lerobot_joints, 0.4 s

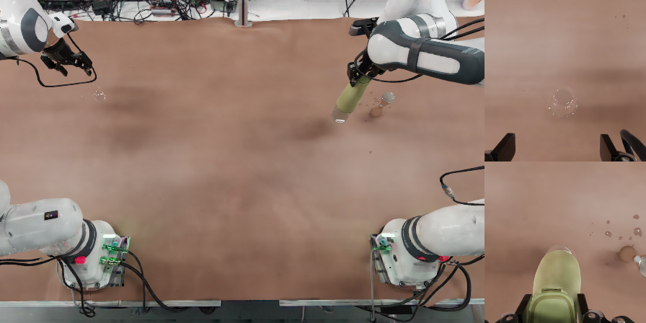R joints 11 -7 7 -130 2 124 5, 471 -366 263, -3 0 -100, 22 -98 -1, 44. L joints 12 14 -4 -118 0 133 7, 575 615 170, 0 0 -100, 1 -100 0, 81. Camera -87 14 1043, 34 0 -94, 0 -100 0
{"right_j1.pos": 11.0, "right_j2.pos": -7.0, "right_j3.pos": 6.6, "right_j4.pos": -130.2, "right_j5.pos": 1.8, "right_j6.pos": 123.7, "right_j7.pos": 4.8, "right_grip.pos": 51, "left_j1.pos": 11.7, "left_j2.pos": 13.9, "left_j3.pos": -4.0, "left_j4.pos": -118.1, "left_j5.pos": 0.4, "left_j6.pos": 133.2, "left_j7.pos": 6.9, "left_grip.pos": 95}

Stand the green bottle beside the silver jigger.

{"right_j1.pos": 7.8, "right_j2.pos": -4.1, "right_j3.pos": 3.2, "right_j4.pos": -129.7, "right_j5.pos": 0.6, "right_j6.pos": 127.4, "right_j7.pos": 0.3, "right_grip.pos": 4, "left_j1.pos": 11.7, "left_j2.pos": 13.9, "left_j3.pos": -4.0, "left_j4.pos": -118.1, "left_j5.pos": 0.4, "left_j6.pos": 133.2, "left_j7.pos": 6.9, "left_grip.pos": 95}
